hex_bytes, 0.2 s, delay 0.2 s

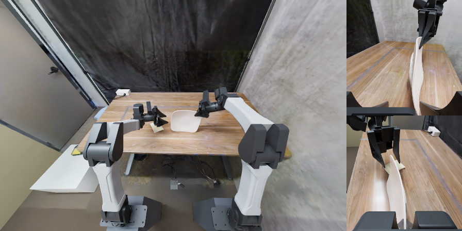R 148 481 458, -82 50 26, 24 -11 96, 3. L -64 528 464, 96 12 26, 26 1 -97, 59. Camera 650, -1 72 69, 100 2 0

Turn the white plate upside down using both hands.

8028088008038147FDFFF7FC8027FF7FD7F57EE368
